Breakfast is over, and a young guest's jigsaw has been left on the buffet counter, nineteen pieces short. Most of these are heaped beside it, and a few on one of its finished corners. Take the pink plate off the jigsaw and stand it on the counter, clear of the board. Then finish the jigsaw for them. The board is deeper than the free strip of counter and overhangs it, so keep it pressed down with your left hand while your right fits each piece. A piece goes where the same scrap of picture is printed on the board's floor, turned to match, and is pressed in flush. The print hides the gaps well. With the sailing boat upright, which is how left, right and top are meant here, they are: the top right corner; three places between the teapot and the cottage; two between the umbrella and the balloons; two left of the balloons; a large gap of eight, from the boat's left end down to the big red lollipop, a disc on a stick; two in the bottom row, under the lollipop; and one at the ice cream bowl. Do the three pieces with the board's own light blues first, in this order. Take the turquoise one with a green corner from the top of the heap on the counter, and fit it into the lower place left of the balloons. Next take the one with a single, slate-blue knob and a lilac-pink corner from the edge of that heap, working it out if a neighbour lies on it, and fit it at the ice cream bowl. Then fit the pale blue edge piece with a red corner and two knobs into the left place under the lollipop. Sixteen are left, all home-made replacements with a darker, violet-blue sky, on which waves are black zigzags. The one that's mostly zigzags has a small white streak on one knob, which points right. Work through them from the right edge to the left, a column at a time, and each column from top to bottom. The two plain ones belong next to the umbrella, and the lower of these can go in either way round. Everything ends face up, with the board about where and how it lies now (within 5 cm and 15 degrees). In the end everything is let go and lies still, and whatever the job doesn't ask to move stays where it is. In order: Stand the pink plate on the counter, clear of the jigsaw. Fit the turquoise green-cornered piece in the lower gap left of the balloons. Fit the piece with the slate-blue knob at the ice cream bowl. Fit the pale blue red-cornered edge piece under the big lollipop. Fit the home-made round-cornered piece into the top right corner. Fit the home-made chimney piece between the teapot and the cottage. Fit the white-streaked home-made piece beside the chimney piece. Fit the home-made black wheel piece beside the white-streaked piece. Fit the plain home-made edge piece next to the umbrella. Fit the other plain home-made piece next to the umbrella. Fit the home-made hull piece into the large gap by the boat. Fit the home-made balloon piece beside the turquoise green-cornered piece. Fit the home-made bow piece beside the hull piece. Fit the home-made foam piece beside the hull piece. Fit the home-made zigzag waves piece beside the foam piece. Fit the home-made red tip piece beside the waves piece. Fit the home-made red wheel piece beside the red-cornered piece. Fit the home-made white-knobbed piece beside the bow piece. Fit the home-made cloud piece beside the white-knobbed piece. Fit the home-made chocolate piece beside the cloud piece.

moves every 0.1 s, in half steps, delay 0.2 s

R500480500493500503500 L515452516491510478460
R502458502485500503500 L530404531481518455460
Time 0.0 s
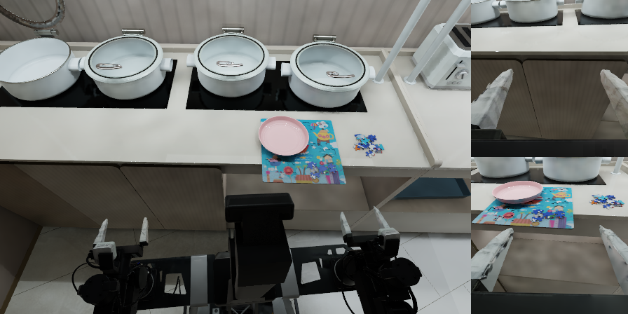C557 R588674316492502600600503508100 L422673309491503600600505509099

R500414518472500506500 L546384561472524451460
R499384535461498508500 L552398581467522452460
R491376561458500505500 L555420598465516456471
R479384579458496503500 L565434606464516459488
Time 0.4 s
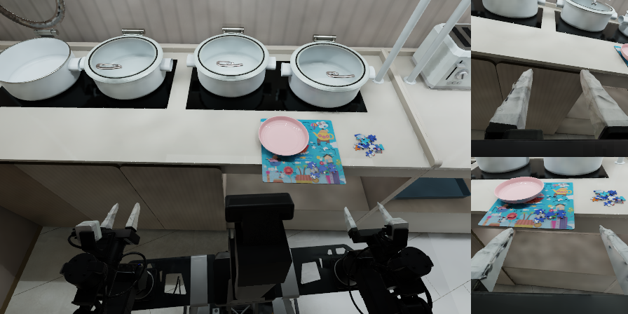C557 R588664317492516598599508507100 L428655316505513599597476498045

R481408598459506501500 L586456613463520463500
R470422610459504499500 L581470618464512468500
R444448619460496496500 L594490616464510470500
R444464625465502492500 L600502614465508472500
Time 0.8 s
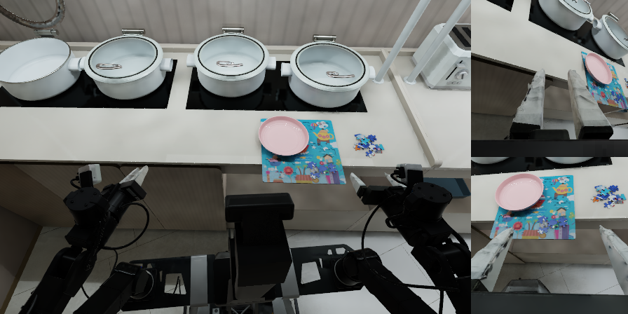C557 R585644333493543590599512502100 L440641335521530593585447498025

R435490623465500490500 L608522605466508476500
R431506622468502489500 L611532602466506478500
R435522603473502490500 L614548590465504482500
R438528587477500491500 L617556584467502483500
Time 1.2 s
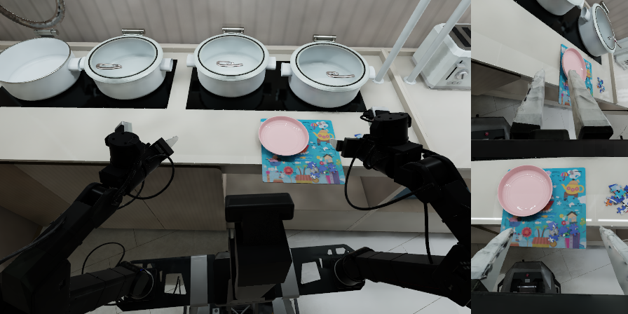C557 R574638356496564577600508499100 L459640356533543584572431507025

R454526560483500492500 L619568573468502485500
R466520546491500494500 L621576565470502487500
R483512523495500497500 L619586554470500489500
R494504509 L619592546470500489500
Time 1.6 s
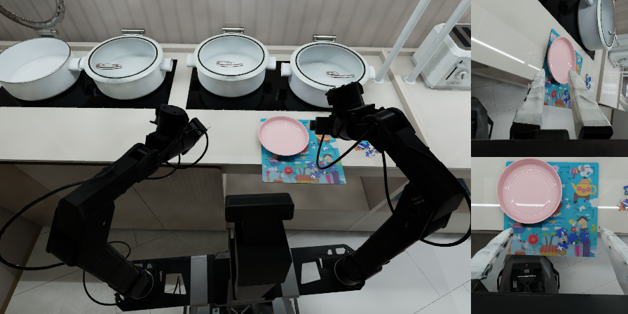C557 R564644371500575566600502498100 L480649371541554574562424521025

L617600535471500492500
L615606527471500492500
L612614514473498494500
L609618507472498496500
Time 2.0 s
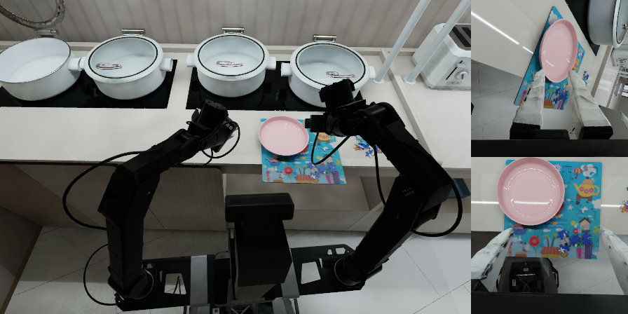C557 R562645373501576565600501498100 L502664380545563563554424537025

L595608496476498497500
L579596494480498498500
L546560494488500499500
L519526496
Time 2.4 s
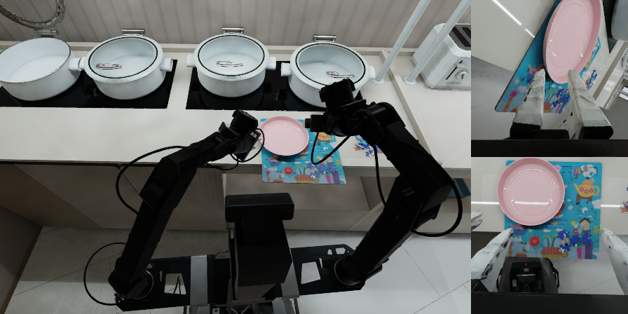C557 R562645373501576565600501498100 L521683381547571553550429550025

L505504497
L504498499
L502498498
hold
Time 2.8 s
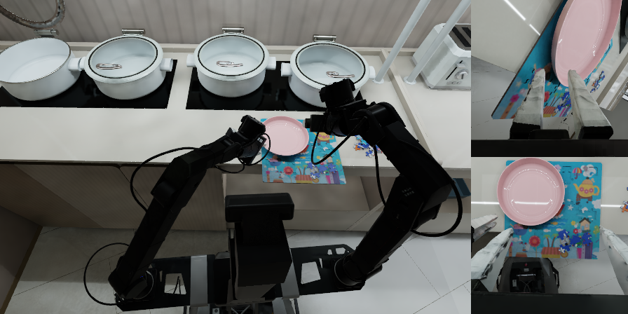C557 R562645373501576565600501498100 L524689381547573550550431552025

hold
hold
L518520512
L533538526
L530542523
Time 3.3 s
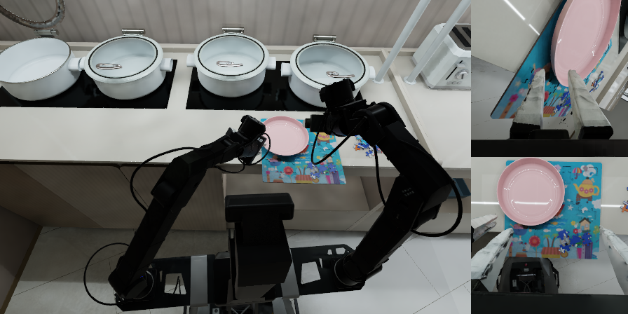C557 R562645373501576565600501498100 L525689381547572551550431553025

L521546517
L519538516
L514522511500500502474
L505514503500500502475
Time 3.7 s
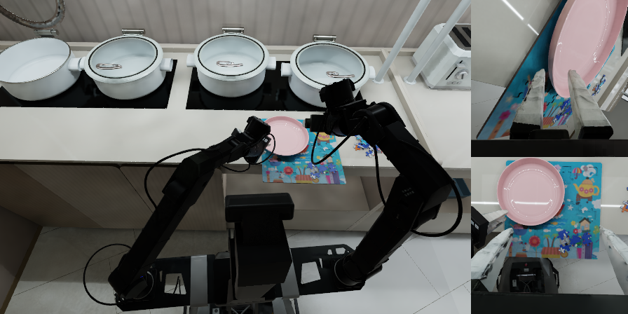C557 R562645373501576565600501498100 L530694385548572550549431552025

L500506500500500500488
hold
hold
L500504500
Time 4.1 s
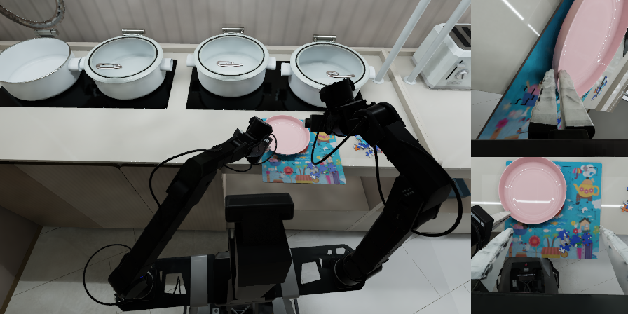C557 R562645373501576565600501498100 L531696386548572550550431553004

L500490500
L500478500
L502458502
L503442503
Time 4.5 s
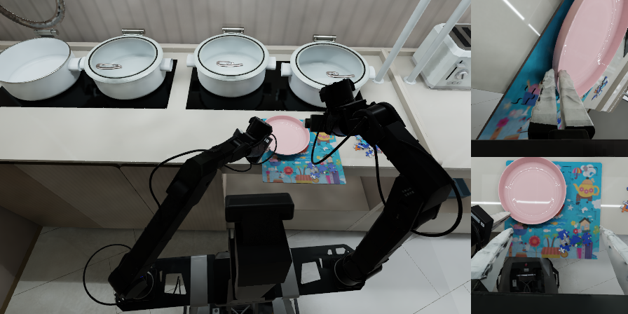C557 R562645373501576565600501498100 L531696386547573549550432553004

L505452505
L505474505
L502494502
hold
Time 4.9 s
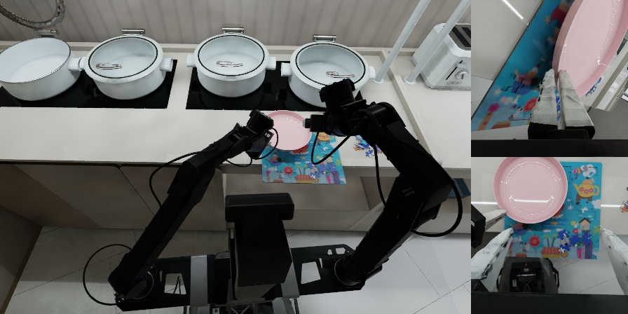C557 R562645373501576565600501498100 L531689386547573550550431553004

L502496502
L502494502
L502494502
L502496502
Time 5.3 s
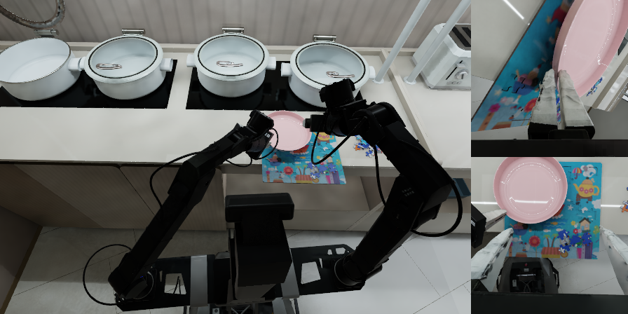C557 R562645373501576565600501498100 L531689386547573549550432553004

hold
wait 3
L482498500500498500496
L463498500502496500496
L423494498500490500496
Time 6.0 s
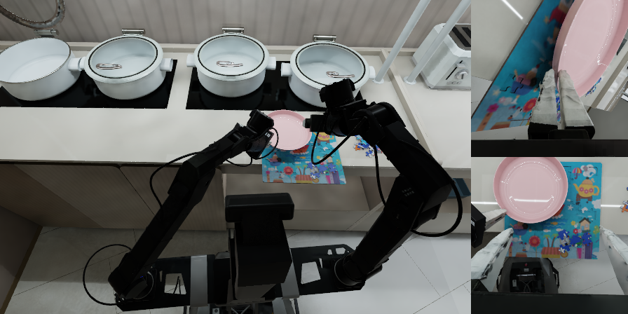C557 R562645373501576565600501498100 L531689386547573550550431553004

L389490503500484500496
L371488503502480500496
L375488500502482500496
L378492496500482500496
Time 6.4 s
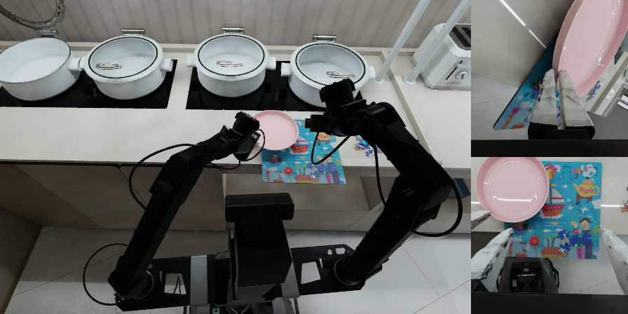C557 R562645373501576565600501498100 L517689386544572553546431556004

L375496500500482500496
L378498498502482498496
L378502498502480498496
L378510496500478500496
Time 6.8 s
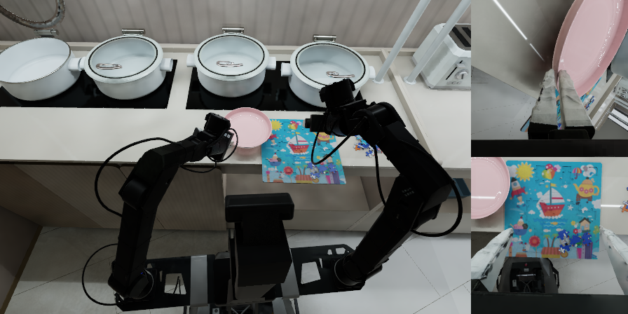C557 R562645373501576565600501498100 L493689386537572559539431561004

L378516496500476500496
L396524498500476500496
L415532496500476500496
L454530496500486500496
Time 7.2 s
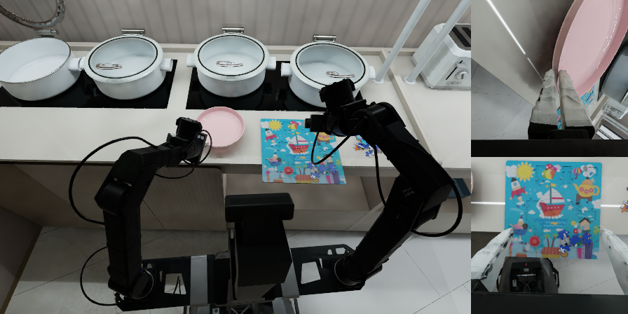C557 R562645373501576565600501498100 L471691386528571565529430565004

L480528496
L494520499
L496518499
L496512499498498500518
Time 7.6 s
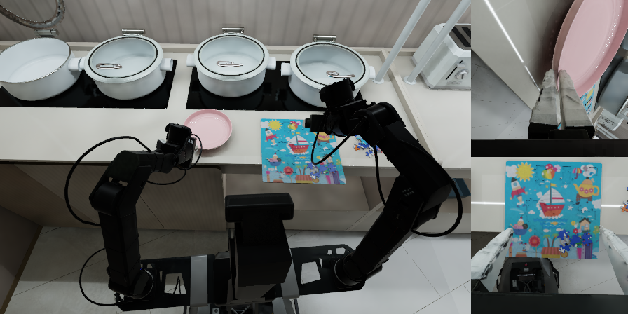C557 R562645373501576565600501498100 L463695386523570567524429566004

L496508499498498500518
L497508497498500502513
L495510495
L495510495
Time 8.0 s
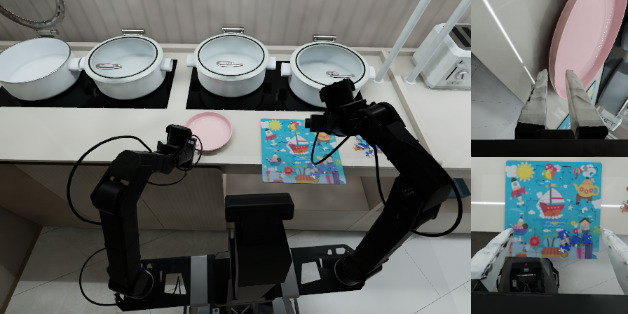C557 R562645373501576565600501498100 L463696386523570568523428566020

L497506497
L497504497
L494494489
L492482480
L489464467
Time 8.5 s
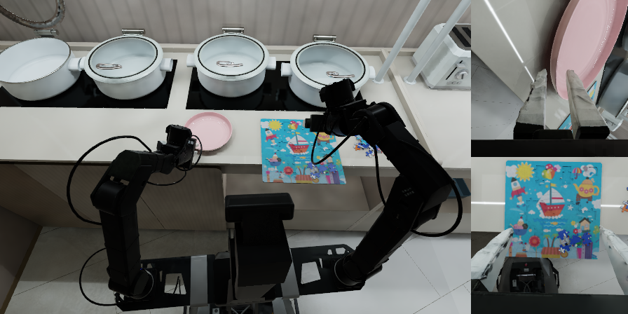C557 R562645373501576565600501498100 L463697386523571567523429567021

L486452460
L491464474
L496480489
L501496496
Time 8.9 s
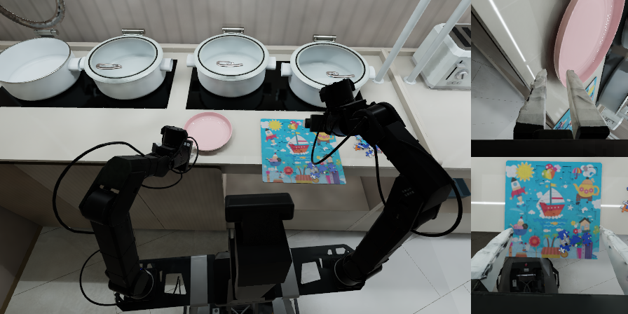C557 R562645373501576565600501498100 L461691380523571567523430567021

L500502498
hold
hold
R513510505502512498460 L506498501505508503478
R528520512504522499460 L512496503510516508478
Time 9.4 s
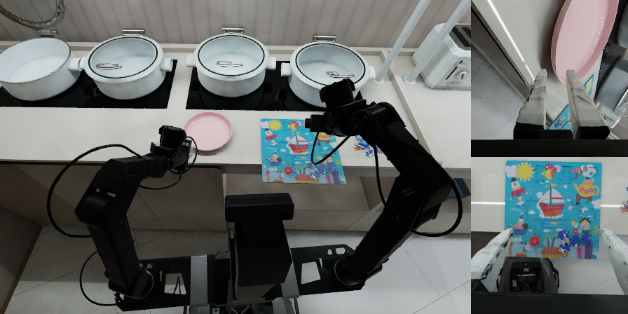C557 R562645373501576565600501498100 L460690380523571567523429567021

R560552523500538498460 L532490511519530516491
R589574535500554500466 L550486517528542522500
R606590541496556499479 L567488521530548523500
R605596543494552499492 L573496520528548522500
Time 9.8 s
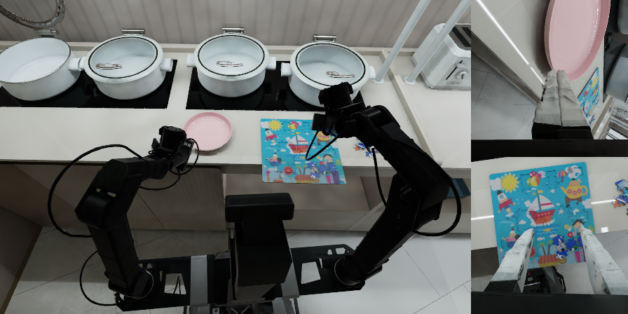C557 R570650377514573567597502477048 L463688381526566570540426554000

R607598544494550499500 L580500525528546522500
R606596541496548499500 L588498529530546523500
R608596542496550499500 L594502530529548525500
R608596542496550499500 L598504531529548525500
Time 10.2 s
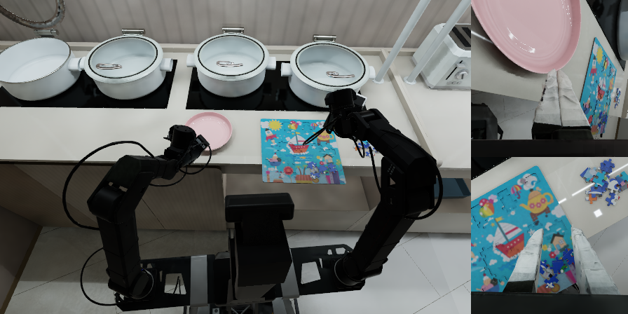C557 R591666386537574557583502444033 L476687386539557573567428520000

R610594542496552499500 L597508533530548523500
R610590542496556499500 L600510532528548522500
R592570536498552500500 L597516533528546524500
R573558530498546500500 L598518531528548524500
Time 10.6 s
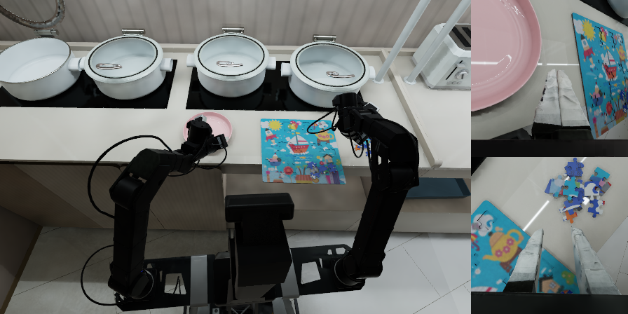C557 R612684394555574539557501418033 L494686392553550568579443480000

R547534520498534500500 L592526528528548524500
R532520513500524500500 L586528527528546524500
R519516506500512500500 L581534524528546524500
R516518501 L575536522528548524500
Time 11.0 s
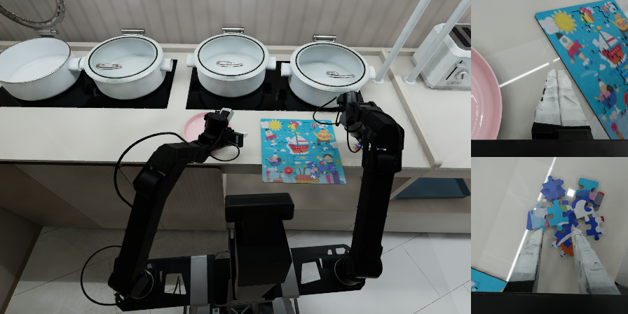C557 R624693398563575520530500405033 L512688398566547559575466443000

R511518498 L559536519522542521500
R509518496 L546536514519534518500
R505512497 L533528509515526516500
R503506497 L526524504510520510500
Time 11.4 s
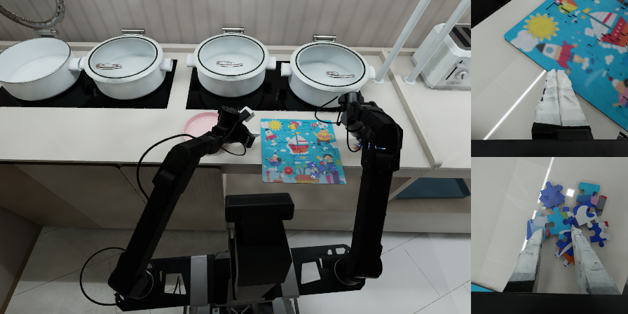C557 R627695399564574519526502404033 L524693402574549546557492418000

R502506498 L516524501505510503500
R502506498 L508528500
R502504498 L505526495
R503504497 L505522495
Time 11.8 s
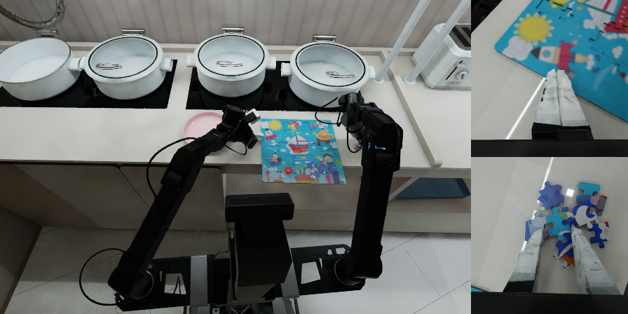C557 R627696399564574519526502403033 L527698403575551542548501412000

R500504498 L505516497
L507514497
L505512495
L505512495
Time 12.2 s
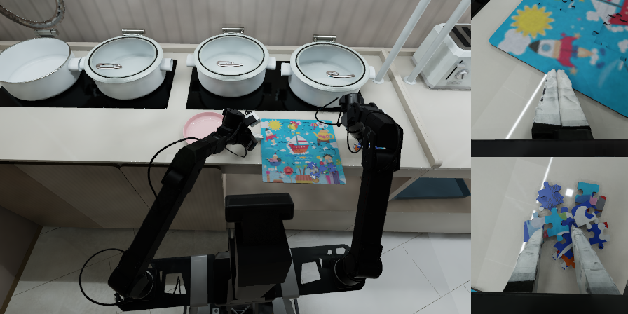C557 R627696399564574518526501404033 L527701403575551542548501412000

L505510495
L505510495
L505510495
L503510495
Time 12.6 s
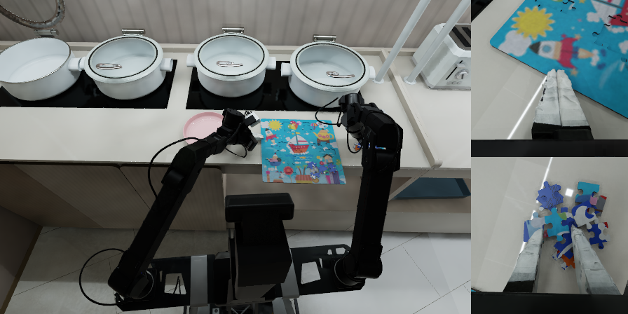C557 R627697399564574518526501404033 L527701404576550542548501412000

L503510495
L503510495
L503508495
L503508497
L501508496
L501508496
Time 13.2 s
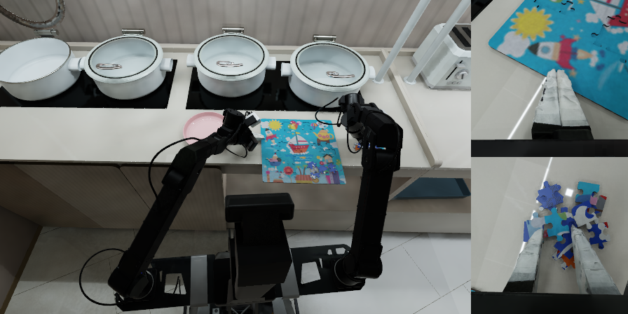C557 R627697399564574518526501404033 L528701404576550542547502412000

L498508498
L498508498
L498506498
L498506498
L498506498
L498506498
L500506498
L500506498
L498506498
L498506498
R502506498 L500504498
R503512497 L500504498
R504516493500498500500
R504514493 L500502498
R504508493
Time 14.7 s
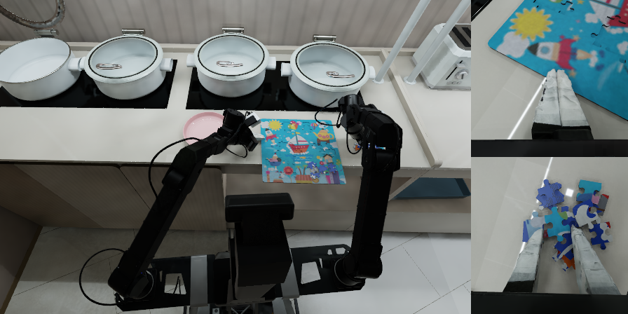C557 R627699399564574519527501404033 L528701403576550542547502412000

R503504497
R502506498
R502502498
R503500497
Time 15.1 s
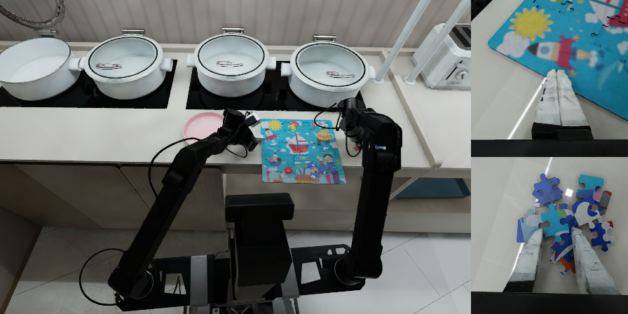C557 R628701398564574519527501404033 L528701403576550542547502412000

R503500497
hold
hold
hold
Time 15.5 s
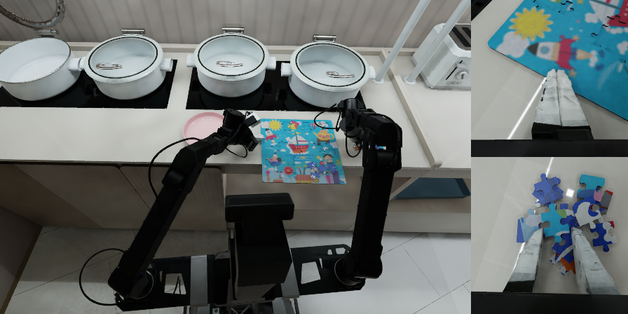C557 R628701398565574519527501404033 L528701403576550542547502412000

hold
hold
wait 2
R498500500500498500486
R498500500500498500486
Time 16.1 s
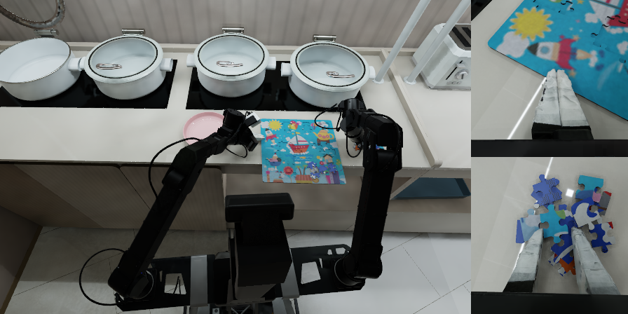C557 R628701398564574519527501404033 L528701403576550542547502412000

R498492500502500500492
R500482502504500501493
R500472502502500500493
R500464502500500500493
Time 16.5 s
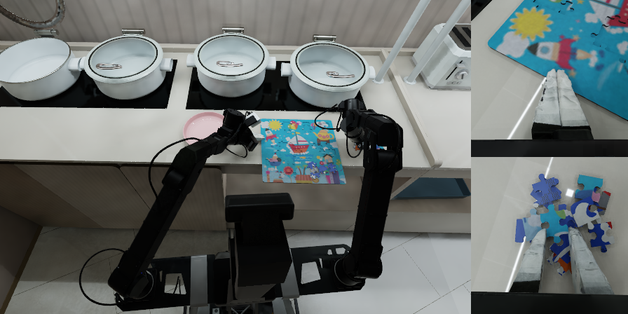C557 R628701398564574519528501404026 L528701403576550542547501412000

R501470506
R500482508
R501492506
R499494504
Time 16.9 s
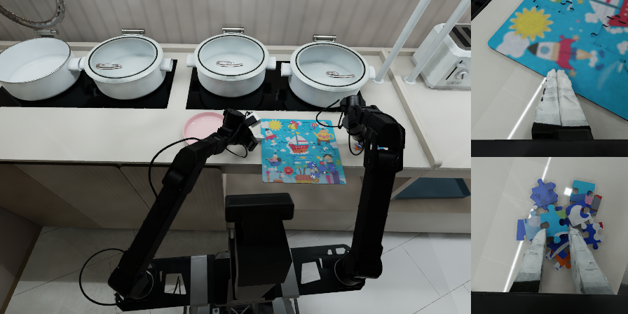C557 R628697397564575518528500404026 L528701403576550542547501412000

R499494504
R499496504
R499496504
R500496502
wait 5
R450494514500476500490
R398490525500450500490
R363488530500444500490
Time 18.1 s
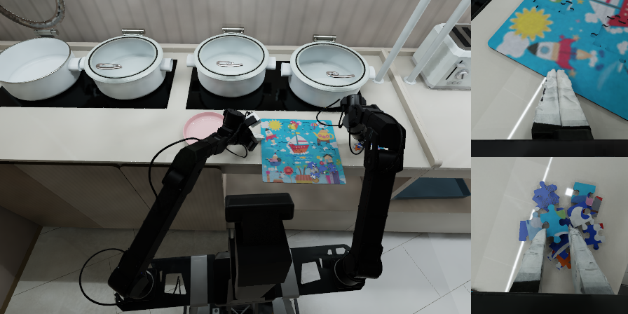C557 R627696398564574521530501405026 L528701403576550542547501412000

R359492529500450500490
R363496530498452500490
R363498530498454500490
R362500532500454502490
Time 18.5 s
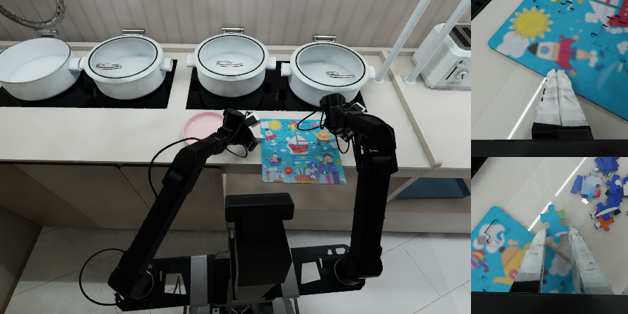C557 R603693405553574542561501421026 L528701403576550542547501412000

R362500534500454502490
R362510532500450500490
R361516529500446500490
R389520519500450500490
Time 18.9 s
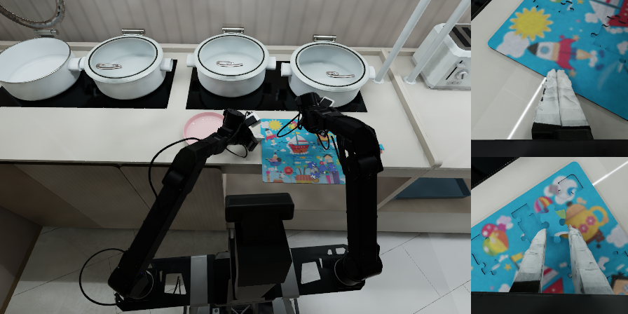C557 R576692411536574556584501445026 L528701403576550542547501412000

R415522513500456500490
R456526503498478500490
R483530494496494499490
R491530492
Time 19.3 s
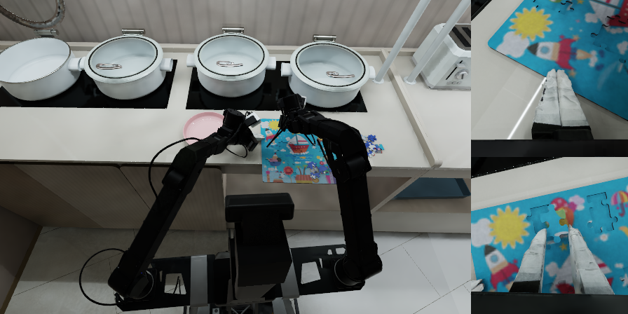C557 R556694415516573566597502475026 L528701403576550542547501412000

R491526492
R495518495
R497514495
R499510496
